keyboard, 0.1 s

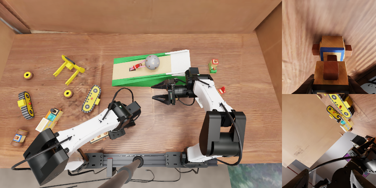R 57 664 236, -98 20 1, 13 69 -71, 44. L -140 777 83, -28 95 -12, 42 1 -91, 32. Camera 850, 0 95 33, 100 0 0

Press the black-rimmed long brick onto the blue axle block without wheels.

L> x32
